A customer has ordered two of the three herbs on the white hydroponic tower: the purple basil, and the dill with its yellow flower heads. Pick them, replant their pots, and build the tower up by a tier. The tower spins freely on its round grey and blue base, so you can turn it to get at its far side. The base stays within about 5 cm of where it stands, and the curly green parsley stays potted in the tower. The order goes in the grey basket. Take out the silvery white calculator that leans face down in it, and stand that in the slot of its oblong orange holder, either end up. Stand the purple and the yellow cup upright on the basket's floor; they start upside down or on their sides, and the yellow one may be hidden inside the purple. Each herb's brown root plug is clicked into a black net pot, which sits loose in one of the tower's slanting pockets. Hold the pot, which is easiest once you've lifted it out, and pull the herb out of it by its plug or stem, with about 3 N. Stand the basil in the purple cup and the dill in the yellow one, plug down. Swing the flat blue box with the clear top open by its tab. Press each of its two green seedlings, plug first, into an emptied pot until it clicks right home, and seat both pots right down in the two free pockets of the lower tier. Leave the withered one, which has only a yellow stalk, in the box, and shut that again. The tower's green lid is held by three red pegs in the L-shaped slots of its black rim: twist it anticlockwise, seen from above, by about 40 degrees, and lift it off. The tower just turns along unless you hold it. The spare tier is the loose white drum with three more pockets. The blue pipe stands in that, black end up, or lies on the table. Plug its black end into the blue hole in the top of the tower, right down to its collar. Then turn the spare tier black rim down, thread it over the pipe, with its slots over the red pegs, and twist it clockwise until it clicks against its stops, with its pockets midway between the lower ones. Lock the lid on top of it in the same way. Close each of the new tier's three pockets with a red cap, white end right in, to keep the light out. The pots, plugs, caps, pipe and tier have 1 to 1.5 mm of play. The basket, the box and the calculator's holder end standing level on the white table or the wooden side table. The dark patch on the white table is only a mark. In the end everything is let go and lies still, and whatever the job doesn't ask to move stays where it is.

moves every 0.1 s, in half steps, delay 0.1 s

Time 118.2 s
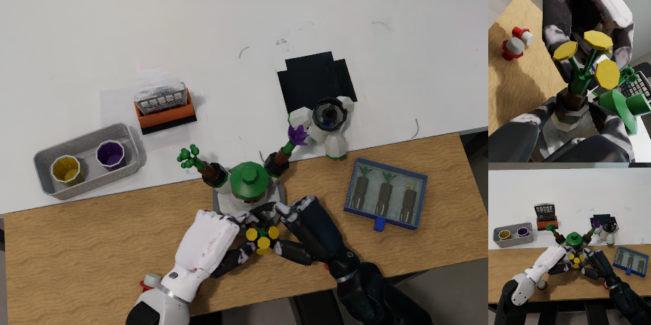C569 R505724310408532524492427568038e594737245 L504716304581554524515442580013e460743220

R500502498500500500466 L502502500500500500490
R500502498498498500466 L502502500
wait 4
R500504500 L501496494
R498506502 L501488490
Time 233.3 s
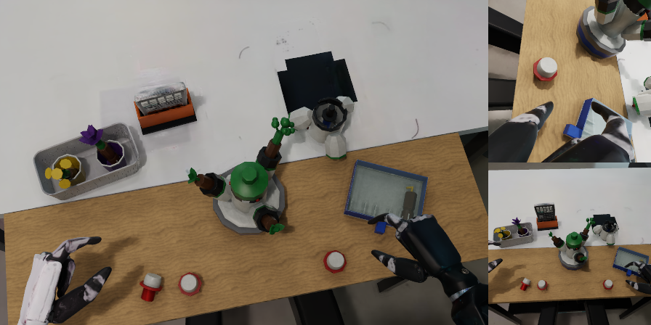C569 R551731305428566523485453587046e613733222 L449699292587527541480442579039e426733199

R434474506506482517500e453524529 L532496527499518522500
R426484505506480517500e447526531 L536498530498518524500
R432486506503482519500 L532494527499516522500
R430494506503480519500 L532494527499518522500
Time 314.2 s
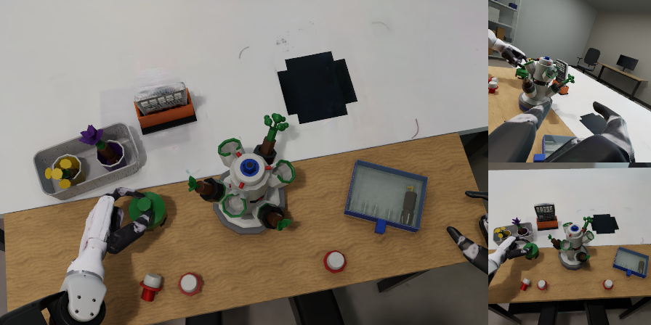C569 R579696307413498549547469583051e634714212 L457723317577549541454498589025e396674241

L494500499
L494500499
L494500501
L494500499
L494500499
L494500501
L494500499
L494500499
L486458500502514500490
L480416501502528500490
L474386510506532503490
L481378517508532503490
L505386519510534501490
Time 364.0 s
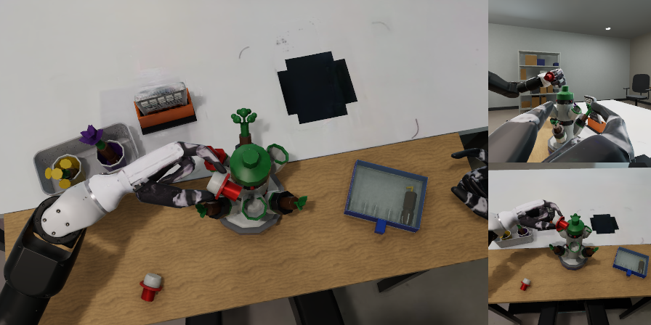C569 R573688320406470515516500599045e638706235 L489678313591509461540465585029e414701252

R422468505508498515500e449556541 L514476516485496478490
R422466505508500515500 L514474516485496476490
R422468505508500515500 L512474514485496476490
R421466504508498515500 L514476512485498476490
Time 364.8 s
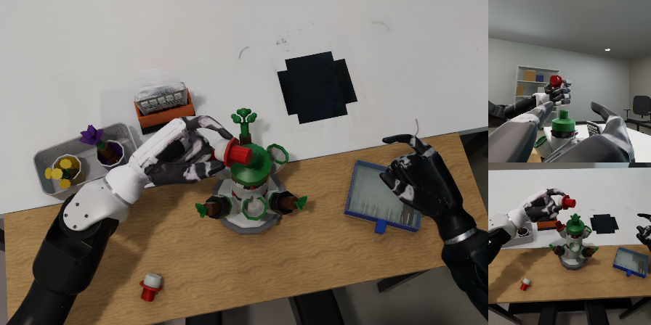C569 R546680323412455514518495598045e618722250 L492668321591472470523475594029e421707255

R420468506506498515500 L514480512487498478490
R422466507506498515500 L516482513487498476490
R422468507506500515500 L516486513485496476490e519510507
R422470507506500515500 L514488512485496478490e515508506
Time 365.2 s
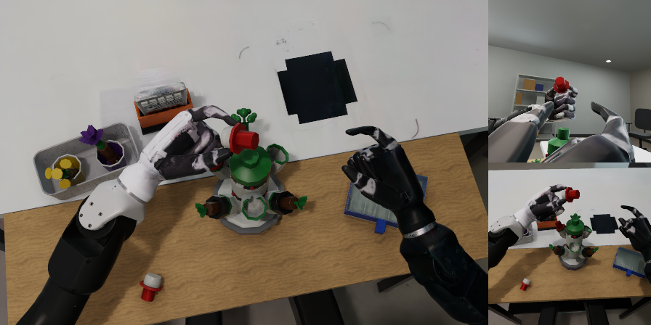C569 R530674324416447511519492598045e603727259 L495663324586453478516482597029e425709257

R422468507506498515500 L517496511487498480490
R428468508504498513500 L515498510487498478490
R437470505504500511500 L515500510489498480490
R453478503505500509500 L507500507492498485490e514510502
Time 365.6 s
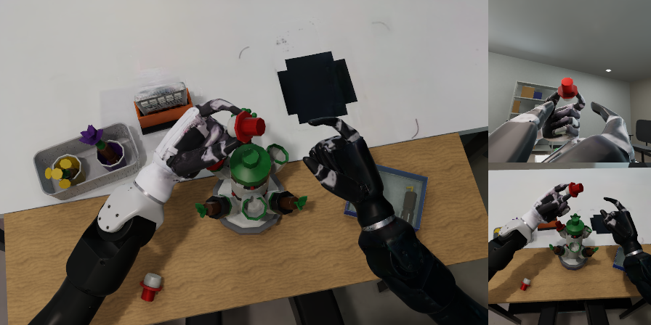C569 R517670325419442510519490598045e590729264 L497663327580442484512489599029e428711257

R463480503503498507500 L504498503497500492490e502498502
R471484504
R473484502499500504500
R477488503 L498496498
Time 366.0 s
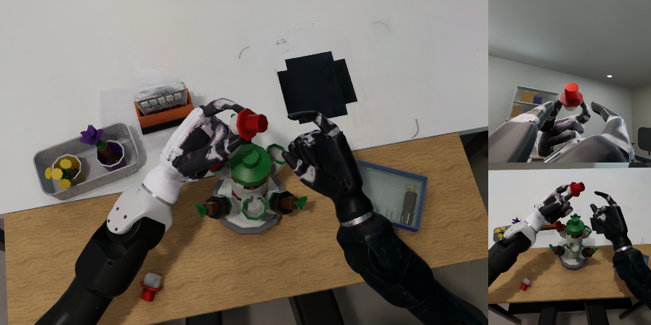C569 R513667325421439509519489598045e584728267 L497663327578440484512489599029e429712257

R479490503
R483492504
R485492504502500500500
R486494502
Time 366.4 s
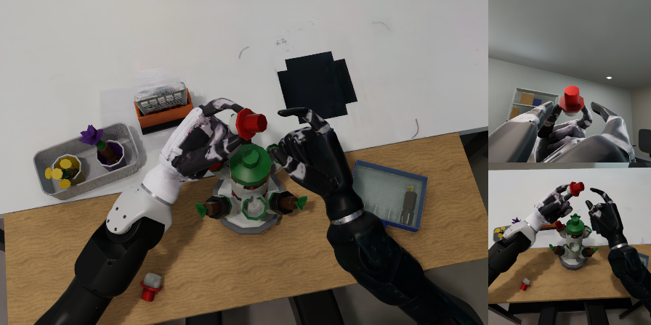C569 R509665326421439508519489598045e580728268 L497663327578440484512489599029e429712257

R486494502
R492496501
R496498501 Le494492501
Le494492501
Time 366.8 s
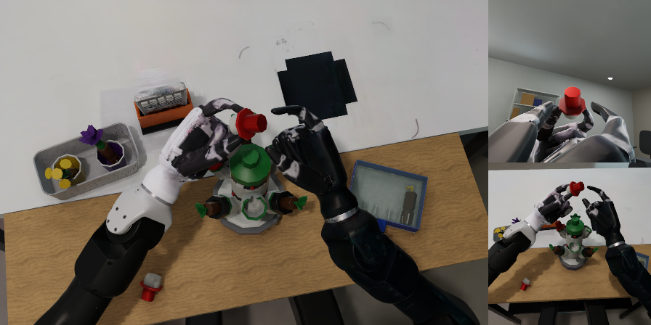C569 R508664326421439508518489598045e579727269 L497663327578439484512489599029e429712257

hold
hold
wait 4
R490492502500500502500
R479484505
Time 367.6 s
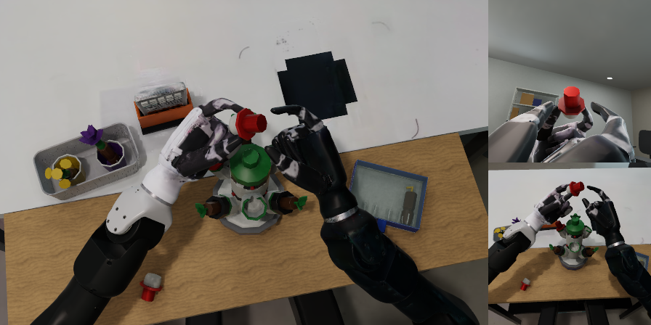C569 R507664326422438509519489598045e577727270 L497663327578440484512489599029e428711257

R473480502
R474480500
R480482499
R482484499
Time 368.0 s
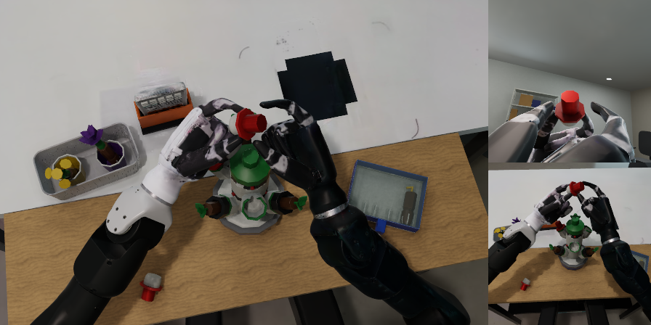C569 R503661327422438509519489598045e574726271 L497663327578440484512489599029e428711257

R490490501
R494496499
R498500500500500500460
R500502500500500500460
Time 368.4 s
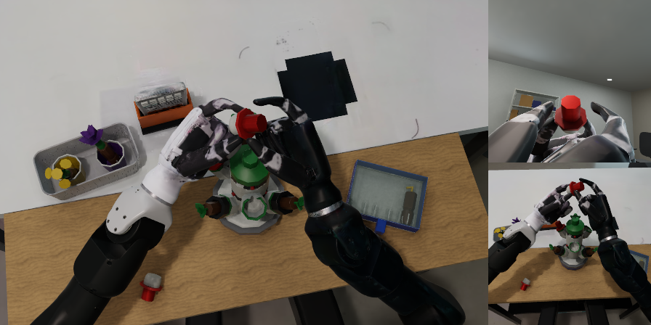C569 R502660327422438508519489598021e573725272 L497663327578440484512489599029e428711257

R500502500500500500483
R498502500500500500483
R498502500500500500483
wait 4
L500500500500500500524
L500500500500500500524
L500500500500500500518
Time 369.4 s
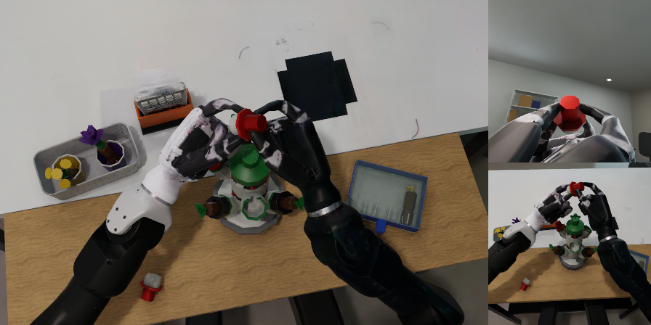C569 R502660327422438508519489598021e572725272 L497663327578440484512489599043e428711257

R504498501 L502500500500500500505
R504498501
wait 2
L479516503
L459530504
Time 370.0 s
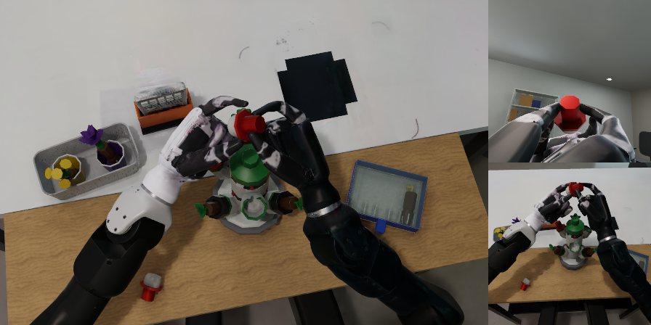C569 R502660327422438508519489598021e572725272 L497663327578440483512488599044e427711256

L439542501497492504500
L428548495497486506500
L441538491497488506500
L444534482497486508500
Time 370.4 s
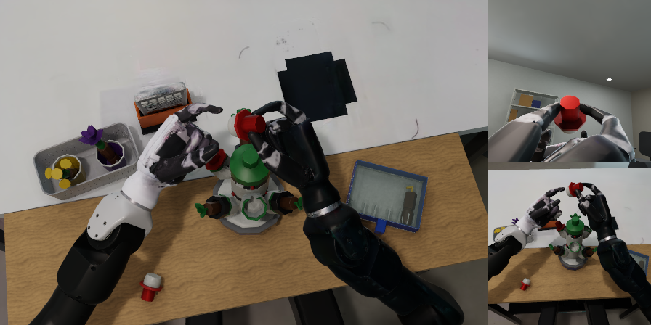C569 R502660327422438508519489598021e572725272 L485670326581442489506490599044e421712249

L440530471498482512500
L434532470498480512500
R511504506495492495490 L432534468498478514500
R522508513492484489490e559476523 L433534464498476514500
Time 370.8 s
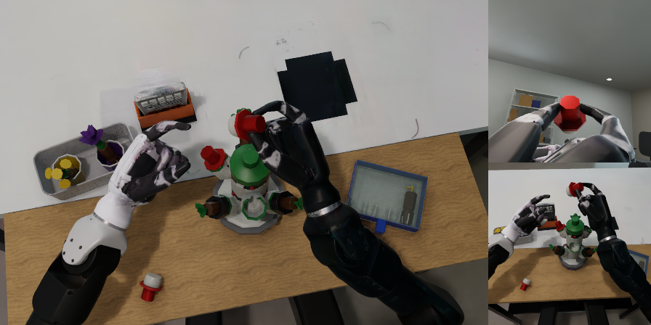C569 R502661327421439507515493599021e576723274 L474675321586448500494489599044e414713239

R530508517494484485490e577466529 L433532464498476514500e465506424
R533514521497486481490 L431534463496478514500e469506423
R534522519497484481490 L431536463494478513500
R533530521494484483490 L433538464494476513500
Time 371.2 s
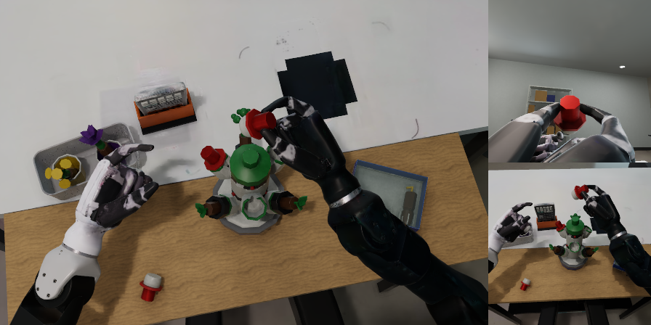C569 R506664329416446500502496600021e586720276 L463679316588455512481489598044e408713228

R537540526492486483490 L435538462496476514500
R535548525493486481490e574460507 L433536460498478514500
R535548525492486483490e572458509 L435536462496478514500
R539550526493486481490 L433536464496476514500
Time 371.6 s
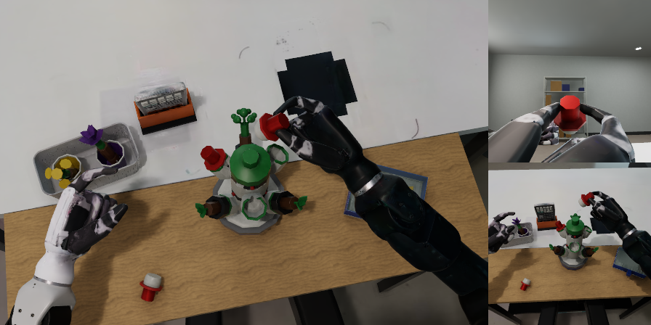C569 R511673333411455492489503599021e597715277 L451684310589462526467487594044e403712215

R541548526494486483490 L435534462496476514500
R535552525492486483490 L435534462496478514500
R529560522490488484490 L435534462494478513500
R525558520494488487490 L435534462494476513500e502498432
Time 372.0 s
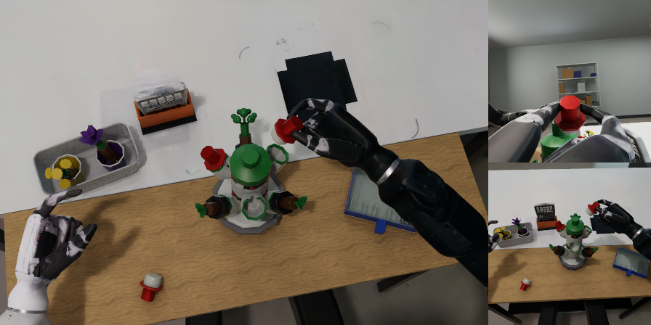C569 R517683336408463484479509597021e605710277 L439689303587470540455485588044e401710203

R522556517494490489490e519478505 L441532463496478512500e509506437
R514538514495494491490e515478506 L459526474497486506500
R509522507 L469526479495490503500
R503514505502498498490 L470520481497490506500
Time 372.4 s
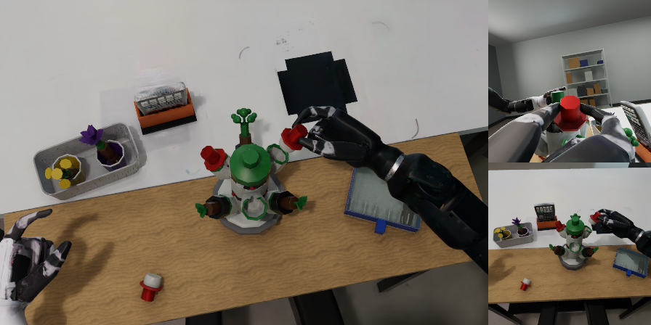C569 R520692338407468480474514596021e607707278 L430693298583476550446482582044e402710193

R498520500 L470518481497490508500e513510470
R498522500498498498490 L474516484497490506500e514512474
R498516498 L478514487498492502500
R498516498 L485516490498494502500
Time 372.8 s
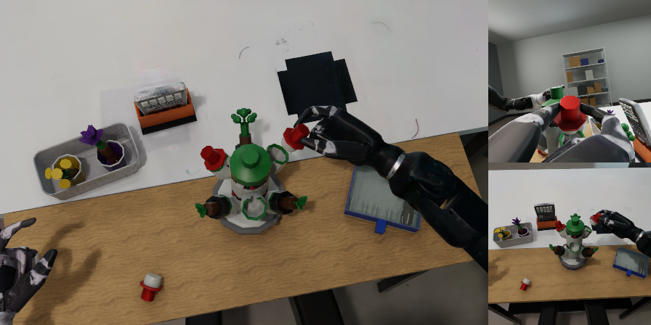C569 R520694338407469479474515595021e607708278 L426695296581479554442481579044e403710190

R498516498498498500490 L485512492497494504500
R498516498 L485510492500494502500
R498514500 L485508490500494502500e514514486
R498514500 L487508492e514516486
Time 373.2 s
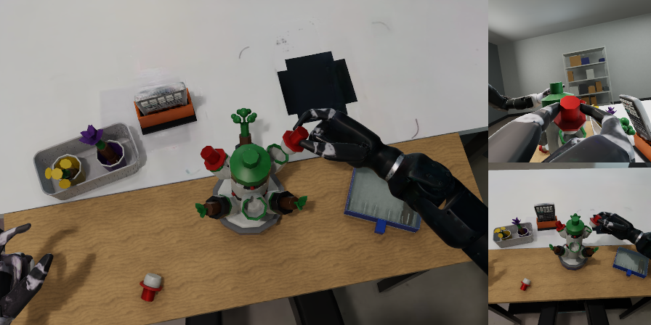C569 R520696339407469479473515595021e607708277 L423696295579480557439479577044e403711188

R496510497e502494502 L493510493
R498506498e504494503 L499508496
L500506498
R503494505 L500504500
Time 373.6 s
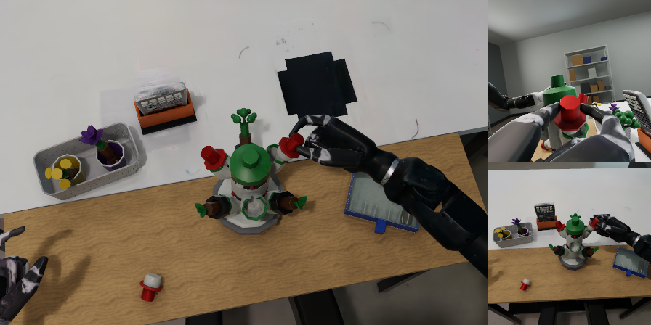C569 R519699337408469478472516595021e607708277 L422696294579480558439479576044e405712187

R502496502 L500504500
L500504498
L500504498
L500504500
L500506500
L500506498
L502504498
L502504498
L500504498
L500506500
R494506501496498499490 L500504500
R488514502492496501490 L502504498
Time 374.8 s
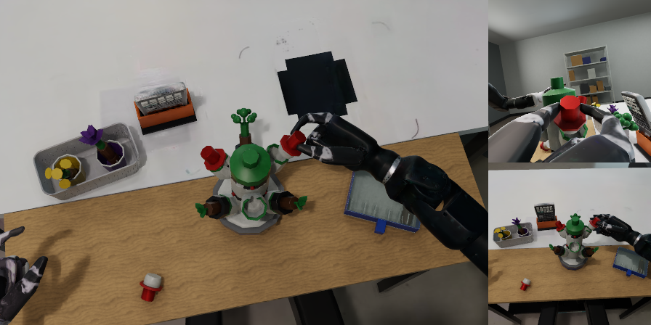C569 R519698338408468479472517595021e606708278 L422696294579480558439480576044e405712187

R484518500494496501490 L502504498
R481522493496496501490 L502504498
R481520489 L500504500
R485520490 L500504500
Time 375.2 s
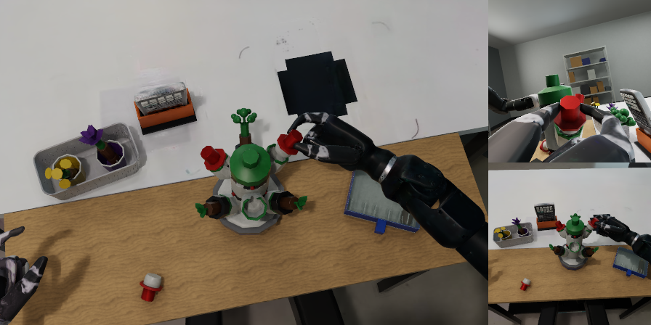C569 R517701339408467479471518594021e605709278 L422696294579480558439480576044e405712187

R489518490 L500504498
R489520490 L502504498
R489522490 L500504498
R489524490 L500504500
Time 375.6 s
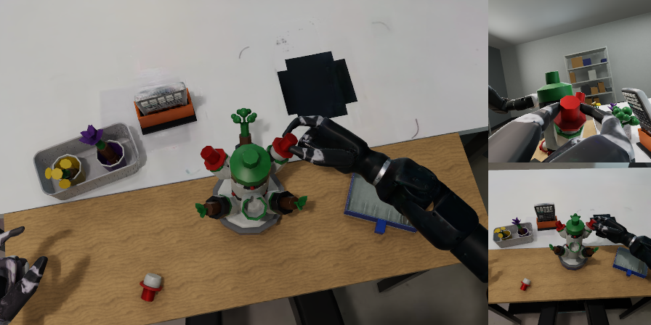C569 R515703338408467478471518594021e603710278 L422696294579480558439480576045e405712187

R493520493 L500504500
R497514493 L502504498
R499510496 L502504498
R499510496 L500504498
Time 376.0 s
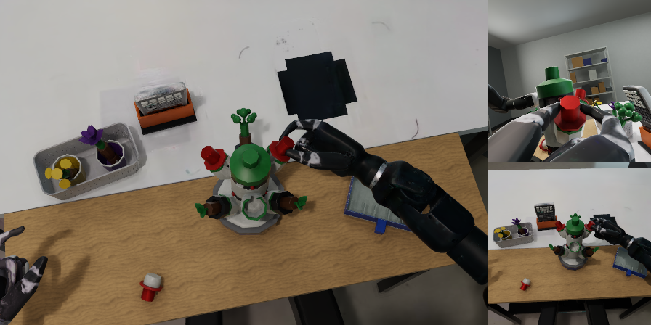C569 R515704337408467478471518594021e603711277 L422696294579480558439480576045e405712187

R499510496 L500504500
R499510496 L500504500
R499510496 L502504498
R499508496 L502504498
R499508496 L502504498
R499508496 L500504500
R499508496 L500504500
R499508496 L500504498
R500506498 L502504498
R500506498 L502504498
R498506498 L500504498
R500506498 L500504500
R500506498 L500504500
R500506498 L500504498
R498506500 L502504498
R498506500 L502504498
R500506500 L500506500
R500506500 L500506500
R500506500 L502504498
R500502500 L502504498
L502504498
R500502500500500500525 L500504498
R500502500500500500525 L500504500
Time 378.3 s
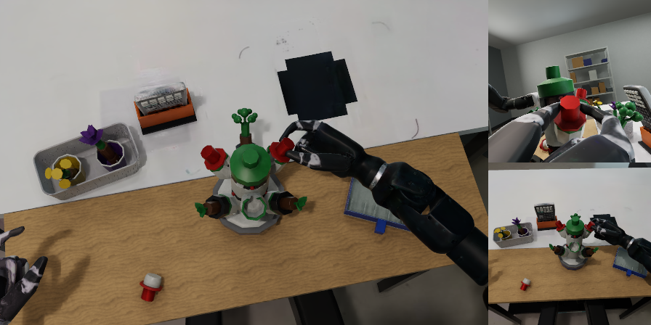C569 R515704337408466478471518594021e603711277 L422696294579480558439480576045e405712187

R500502500500500500517 L500504500
R498496500500500500505 L500504498
R498494500 L502504498
R498494500 L502504498
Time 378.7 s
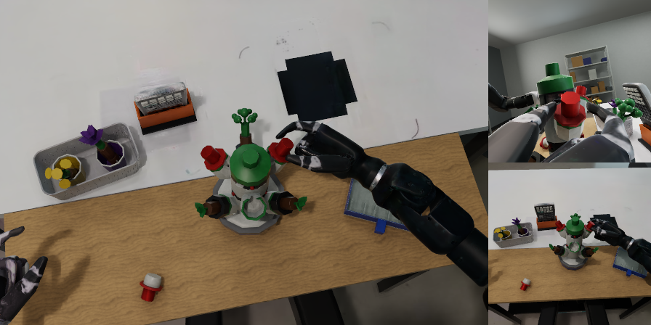C569 R515705337408467478471519594037e604711276 L422696294579480558439480576045e405712187

R500494500 L500504498
R524500504 L500504500
R548508505 L500504500
R564506489507500497512 L502504498
R571498472509502495512 L502504498
R548492473507500497508 L500504500
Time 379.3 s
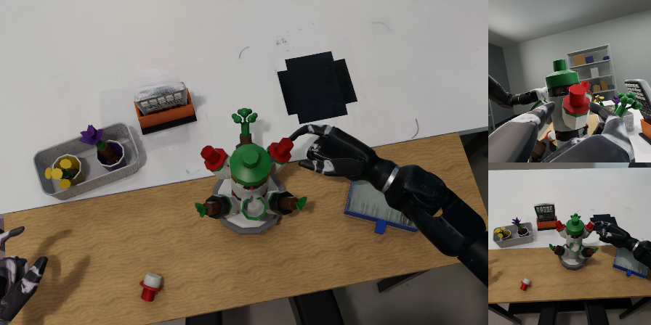C569 R523706334408469476469516594045e609711274 L422696294579480558439480576045e405712187

R538488463509500495500 L500504500
R532480446515498494500 L502504498
R532474436517496494500 L502504498
R528482435520496491500 L500504498
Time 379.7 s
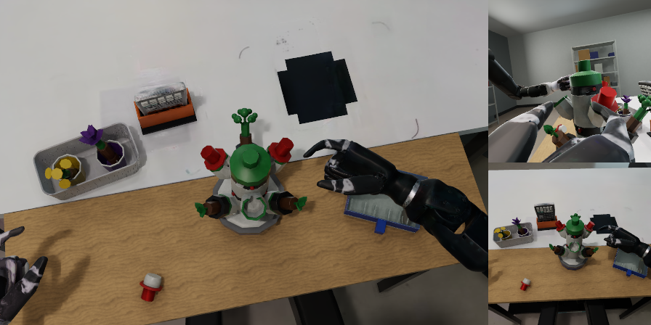C569 R528703324408474471467510594046e617709268 L422696294579480558439480576045e405712187

R520484432524496489500 L500504500
R514486447519496493500e531496470 L502504500
R504492448522496489500e522498475 L502504498
R493496438528494486500 L502504498
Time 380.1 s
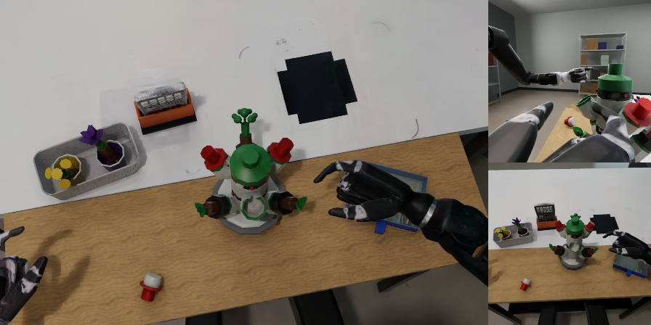C569 R530701311408488464464495593046e624707263 L422696294579480558439480576045e405712187

R484500431532490487500 L500504498
R481500437534490487500 L500504500
R474502444534490487500 L500504500
R472500445536490487500 L500504498
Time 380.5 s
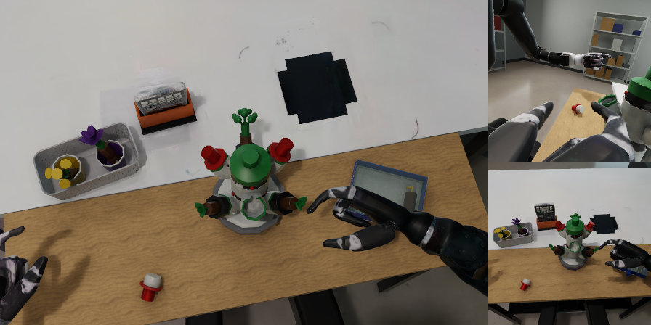C569 R526703300410506458457480588046e626707261 L422696294579480558439480576045e405712187

R467502451536490487500 L502504498
R463502452536488487500 L502504498
R458502457536488487500 L500504500
R455500459536488487500 L500504500
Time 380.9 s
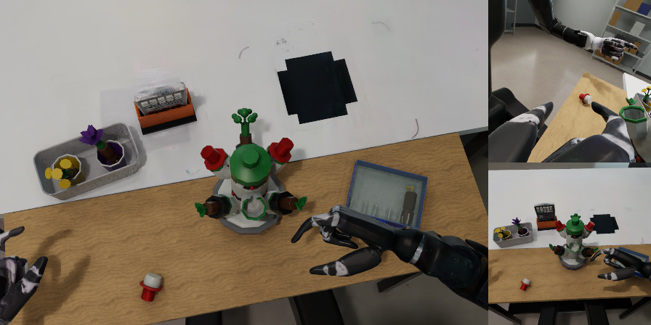C569 R520707291415528456448464578047e624707263 L422696294579480558439480576045e405712187

R451502462536488489500 L502504498
R449504464536488489500e462514527 L502504498
R444506468536488489500 L502504498
R440506465534488489500 L500504500
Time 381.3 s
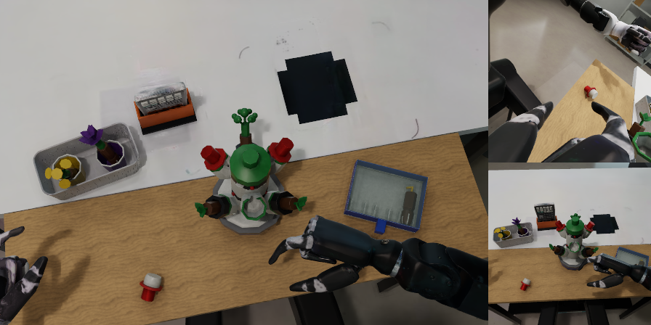C569 R512711285422548460439453564047e618709267 L422696294579480558439480576045e405712187

R436510468536486489500 L500506500
R435508472536486489500 L500504498
R431512476536486489500 L502504498
R428512479536486489500
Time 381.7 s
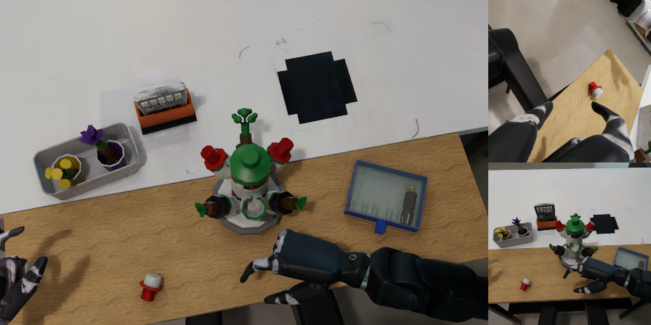C569 R499717280432566470428446544047e607711275 L422696294579480558439480576045e405712187

R423516485534486489500 L502504498
R422518493534486489500e412514532 L500504500
R444506494523490493500e435518515 L500504500
R444508496517492496500 L502504498
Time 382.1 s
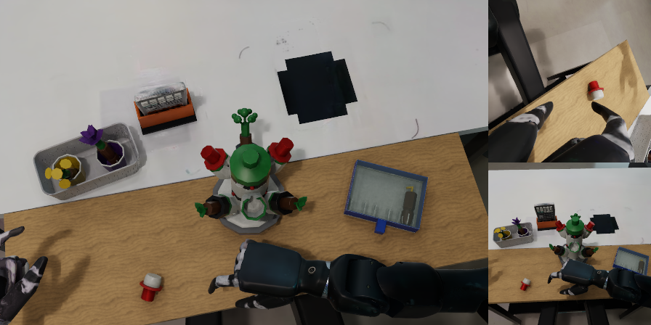C569 R489722279439576479422446530047e596712279 L422696294579480558439480576045e405712187

R437520505521492493500 L502504498
R445520506519492493500 L500504500
R444514512515492496500e439512505 L500504500
R440518523515492496500e437514501 L502504498
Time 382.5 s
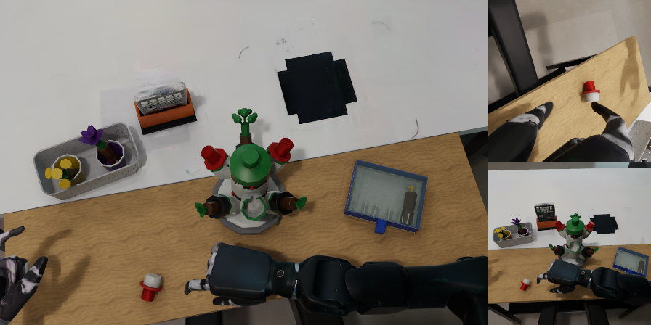C569 R480727281444582487418447519047e586714281 L422696294579480558439480576045e405712187

R449518519508496497500 L502504498
R451520515508496499500 L500504500
R453516519510496499500 L500504500
R456516522508496497500 L500504498
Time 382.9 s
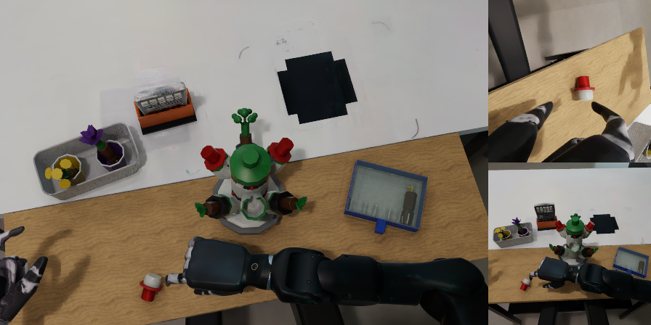C569 R472733286447584491416448515047e577715281 L422696294579480558439480576045e405712187

R468504513506496501500 L500504498
R472502510 L500504500
R476506509504498501500 L502504498
R479508507 L502504498
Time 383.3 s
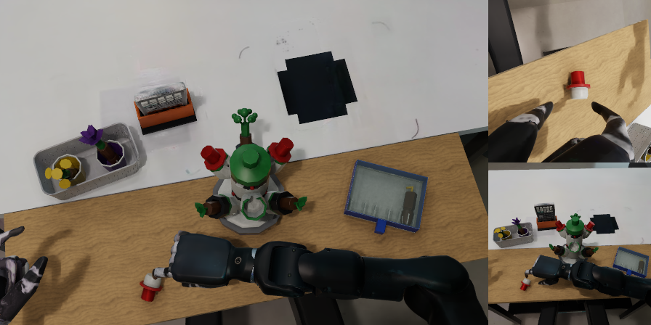C569 R467737289448585493415449513047e572715282 L422696294579480558439480576045e405712187

R481502505 L502504498
R483502504504498501500 L500504500
R483502504 L500504500
R483500504 L500504498
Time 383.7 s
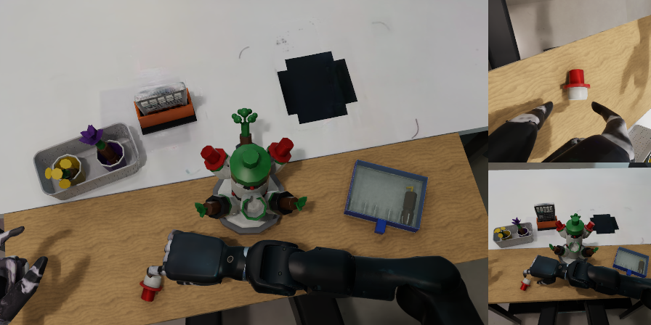C569 R464739290448586494415449512047e569715282 L422696294579480558439480576045e405712187

R483500504 L502504498
R488498502 L502504498
R492494501 L500504500
R496492501 L500504500
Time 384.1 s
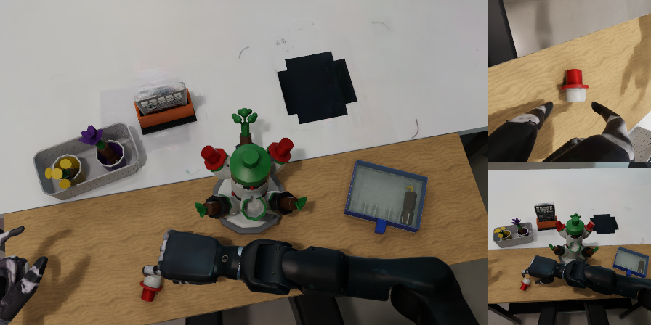C569 R463740290448585494415449512047e567715282 L422696294579480558439480576045e405712187

R496492501 L502504498
R496492501 L502504498
R496492501 L500504500
R496492499 L500504500
R498492502 L500504498
R498492502 L502504498
R498492502 L502504500
R498492502 L500504500
R498492502 L500504500
R498494500 L500504498
R498496500 L502504498
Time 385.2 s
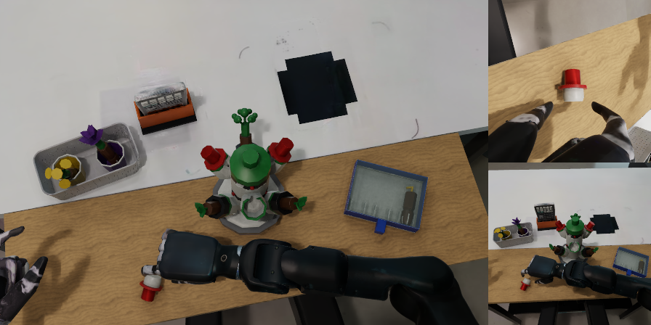C569 R462739290448585494415449511047e567715282 L422696294579480558439480576045e405712187

L502504498
L500504498
L500504500
L500504500
R488512496 L502504498
R479526495 L502504498
R479534491
R481528489 L500504500
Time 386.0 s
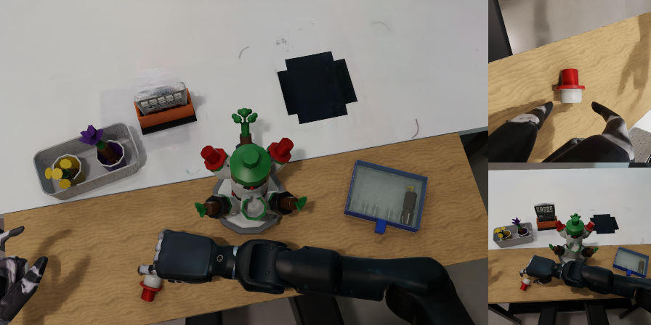C569 R459743290448585495415448511047e564715281 L422696294579480558439480576045e405712187

R489518492 L502504498
R495510495 L502504498
R499504496500498500460 L500504498
R501504496500498500460 L500504500
